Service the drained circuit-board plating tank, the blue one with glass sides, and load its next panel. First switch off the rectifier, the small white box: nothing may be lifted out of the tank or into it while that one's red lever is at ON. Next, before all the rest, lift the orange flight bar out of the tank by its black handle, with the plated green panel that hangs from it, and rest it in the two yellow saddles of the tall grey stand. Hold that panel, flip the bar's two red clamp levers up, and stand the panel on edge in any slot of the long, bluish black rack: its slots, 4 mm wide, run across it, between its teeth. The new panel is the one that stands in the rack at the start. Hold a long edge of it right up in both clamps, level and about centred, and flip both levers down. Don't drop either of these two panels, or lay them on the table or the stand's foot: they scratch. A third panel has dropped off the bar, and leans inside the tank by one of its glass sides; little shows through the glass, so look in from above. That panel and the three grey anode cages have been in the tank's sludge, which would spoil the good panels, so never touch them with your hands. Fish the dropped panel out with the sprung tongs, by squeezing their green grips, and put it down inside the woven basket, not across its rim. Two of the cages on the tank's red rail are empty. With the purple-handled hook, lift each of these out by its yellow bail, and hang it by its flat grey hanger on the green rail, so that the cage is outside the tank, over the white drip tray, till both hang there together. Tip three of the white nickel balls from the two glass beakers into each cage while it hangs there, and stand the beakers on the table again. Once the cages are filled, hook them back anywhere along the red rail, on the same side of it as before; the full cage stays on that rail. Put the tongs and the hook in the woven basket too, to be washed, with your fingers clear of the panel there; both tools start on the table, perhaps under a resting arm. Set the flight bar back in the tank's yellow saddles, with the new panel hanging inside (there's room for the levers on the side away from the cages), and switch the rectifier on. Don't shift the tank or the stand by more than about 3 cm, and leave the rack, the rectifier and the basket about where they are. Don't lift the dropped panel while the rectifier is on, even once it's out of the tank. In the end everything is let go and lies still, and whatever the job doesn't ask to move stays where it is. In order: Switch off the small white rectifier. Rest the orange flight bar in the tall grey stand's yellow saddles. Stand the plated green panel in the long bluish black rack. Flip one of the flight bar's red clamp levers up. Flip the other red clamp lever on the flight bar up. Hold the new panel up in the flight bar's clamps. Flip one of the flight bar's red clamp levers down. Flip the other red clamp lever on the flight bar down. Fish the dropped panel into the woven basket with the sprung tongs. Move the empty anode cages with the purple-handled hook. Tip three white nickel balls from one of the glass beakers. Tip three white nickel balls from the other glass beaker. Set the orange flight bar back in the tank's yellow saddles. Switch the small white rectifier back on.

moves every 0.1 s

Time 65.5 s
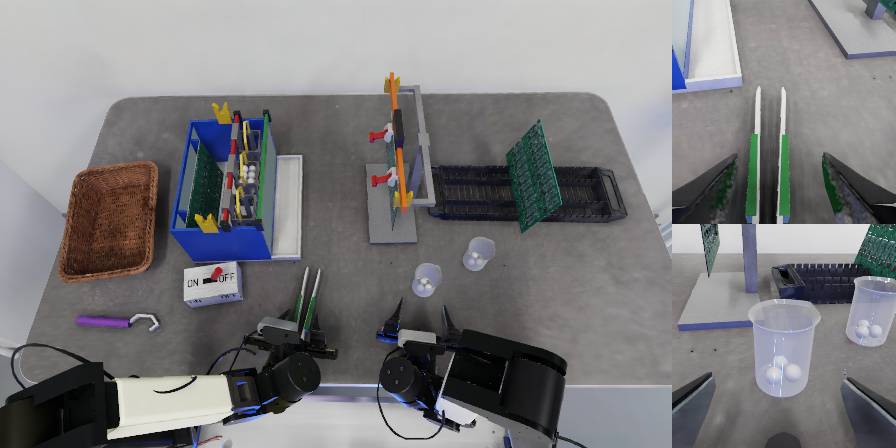C562 R541707314517518597599500483078 L481703307518550585598495482051

L492505495502499505500
L493504496501499504500
L494503498
L495502499
L495502499
L495502499
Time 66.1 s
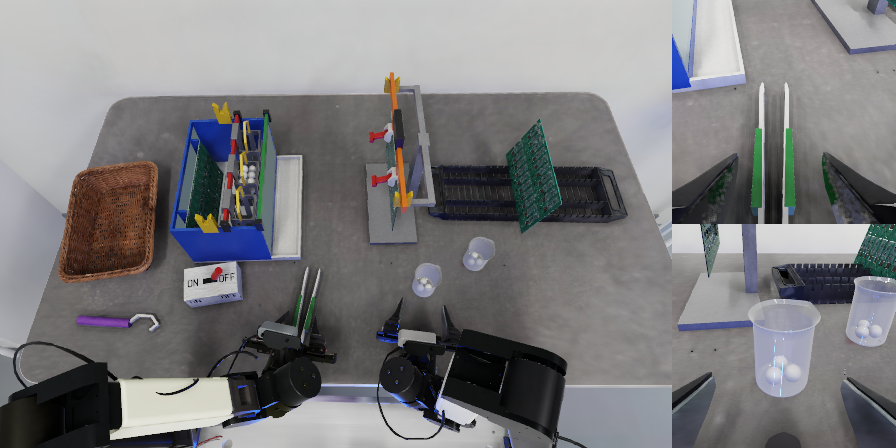C562 R541707314517518597599500483078 L480703306516549586598498482051

L495502499
L496502499
L498501500
hold
hold
L500510504
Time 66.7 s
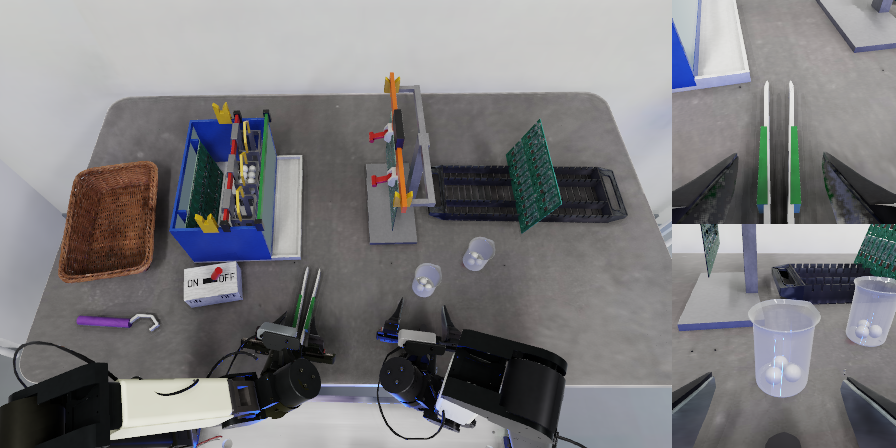C562 R541707314517518597599500483078 L479704306515549586599500483051

L500518508
L502515507
L506510506
L505510505
L504510505
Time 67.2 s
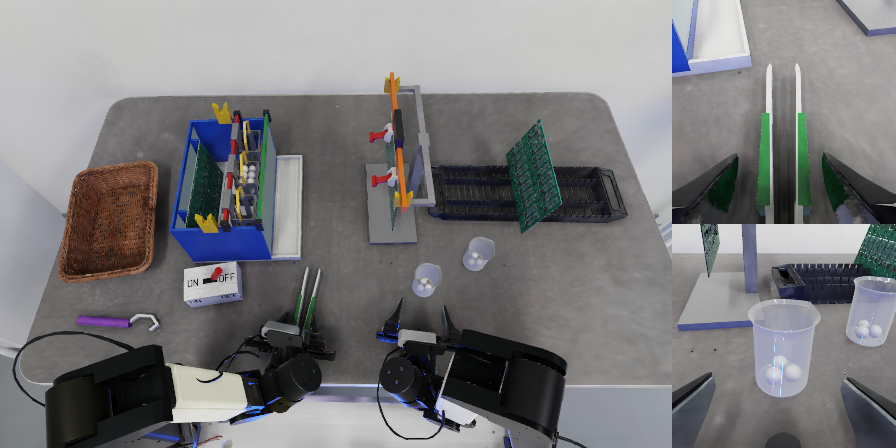C562 R541707314517518597599500483078 L479712309514549586599501484051

L504507503
L504505502
L503506502
L503507502
L503507503
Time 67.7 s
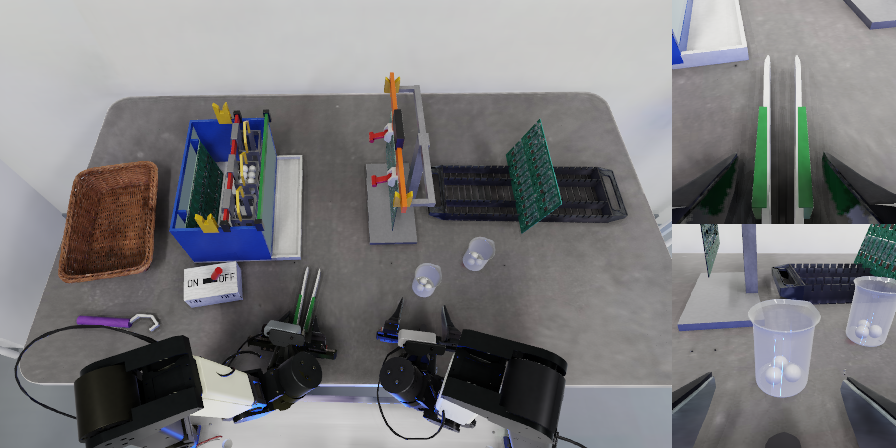C562 R541707314517518597599500483078 L480715310514549586599500484051

L503506502
L502503501500502500476
L502501500500502500476
L502500500500501500486
L502501500
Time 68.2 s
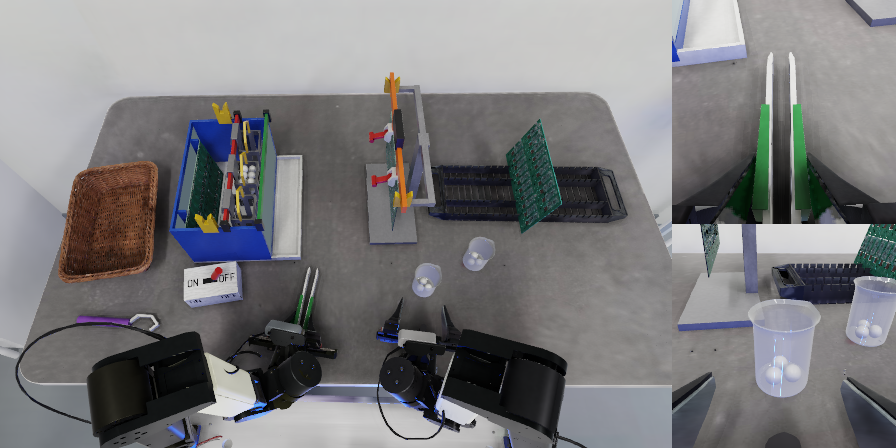C562 R541707314517518597599500483078 L480716311514549586599500483029

hold
hold
hold
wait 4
L501487499
L500473500
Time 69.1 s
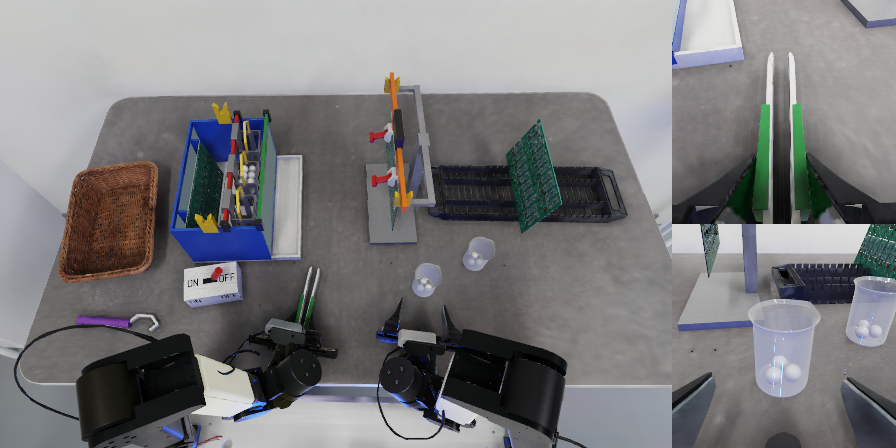C562 R541707314517518597599500483078 L481713311516549585598500482028

L497459504
L494454506499499501500
L490451511
L487450514498500503500
L485451517497500503500
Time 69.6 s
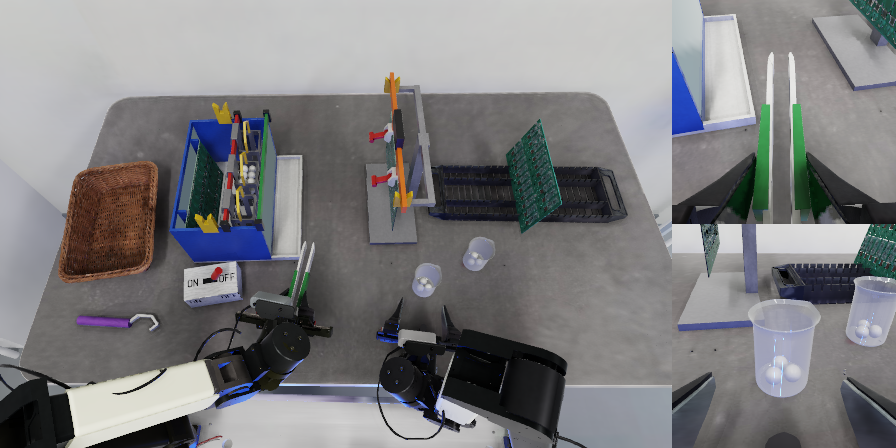C562 R541707314517518597599500483078 L478689316517551585598497482028

L484451519497500502500
L482452520496500502500
L480452521495500502500
L476455522494499502500
L472457522494498502500
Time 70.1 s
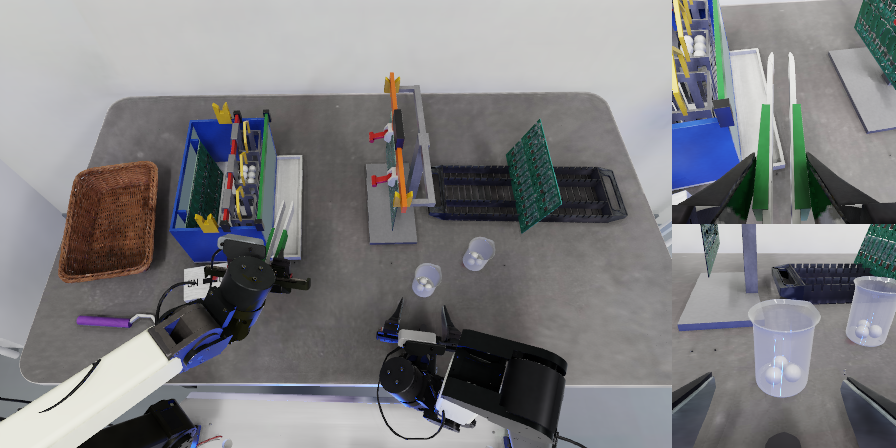C562 R541707314517518597599500483078 L469667327515558580599497484028

L467462522492497502500
L464465522491497502500
L466473519491497502500
L469480516492498502500
L471483515492498502500
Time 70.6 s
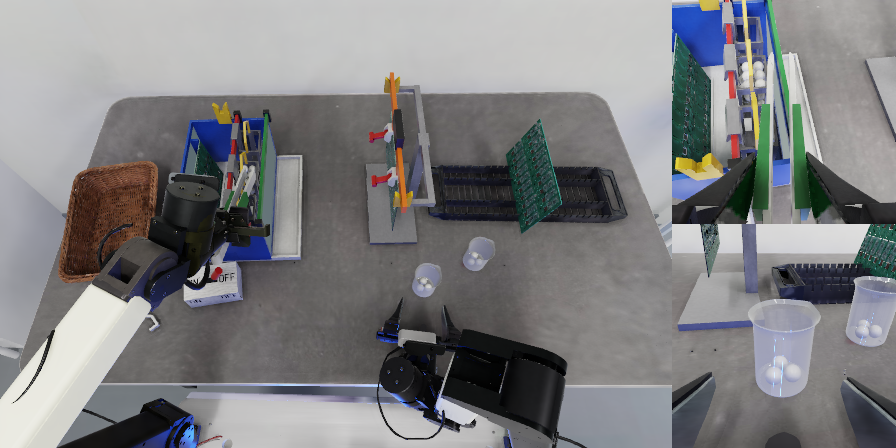C562 R541707314517518597599500483078 L453653337509569572599497490028

L471484516492497501500
L469486516492496501500
L469489515492497502500
L468493515491497502500
L467495516491497501500
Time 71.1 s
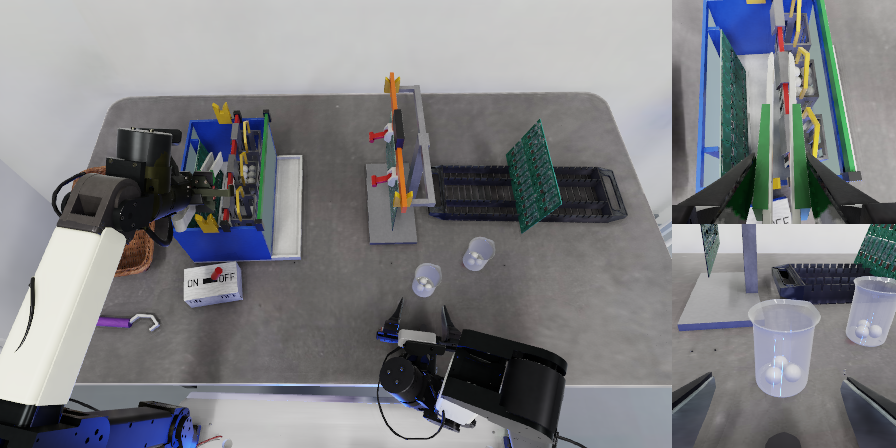C562 R541707314517518597599500483078 L440649345504579562600498496028

L467497516491497501500
L469504515491497502500
L471509514492497502500
L473511513492497501500
L482505509495498501500
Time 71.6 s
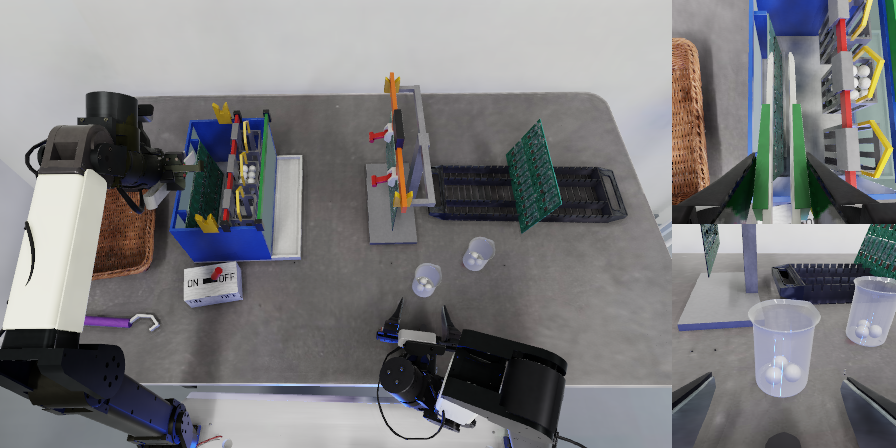C562 R541707314517518597599500483078 L424653354499588548600499503028

L492509504
L497512501
L497513503
L497509504
L496506504
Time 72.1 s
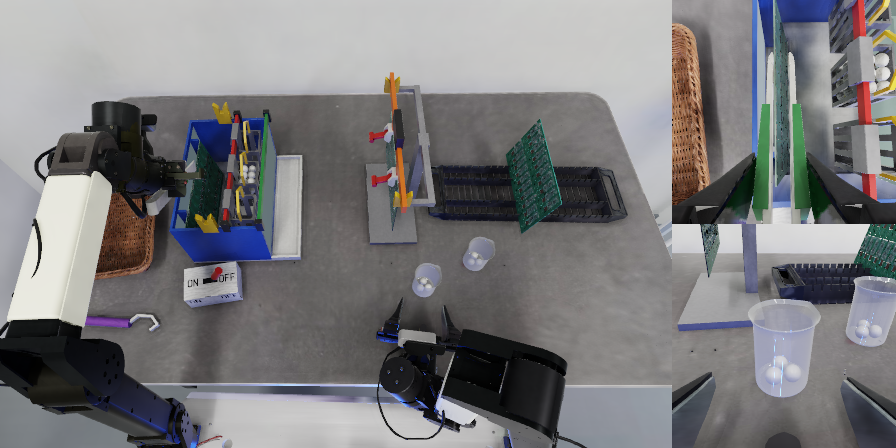C562 R541707314517518597599500483078 L423660354499589545600499503028

L497504504
L498503504
L498503503
L497503503
L497503503
